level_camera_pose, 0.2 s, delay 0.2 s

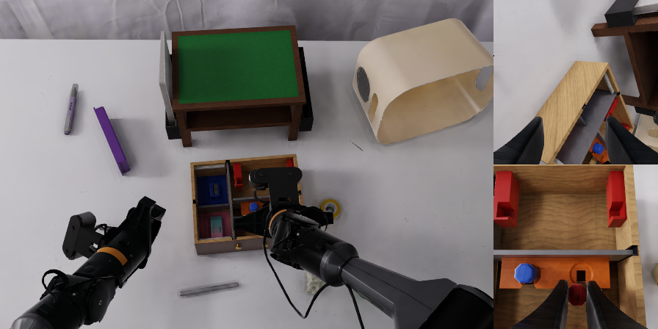R 56 899 358, -5 85 52, 100 2 7, 14. L -157 847 317, 28 65 71, 37 -75 54, 45. Camera 972, 0 89 45, 100 0 0
R514725340495585552600502507014 L461712329528565571537425554045

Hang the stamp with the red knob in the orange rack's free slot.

R515726338495586552600500509000 L471713323540560569548422541052
